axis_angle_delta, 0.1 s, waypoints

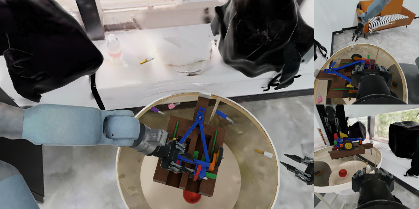R 561 -303 107, 23 86 -45, 97 -26 1, 32. L 378 4 225, 9 -70 -70, -99 -13 0, 36. Camera 129 17 1232, 37 15 -92, 39 -92 0

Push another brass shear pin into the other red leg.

right position: 0.1 0.1 -0.3; rotation: 0.52 -0.64 -0.56 0.1; gripper: 3.2
left position: 0.0 -0.5 -0.6; rotation: -0.10 -1.00 0.01 0.1
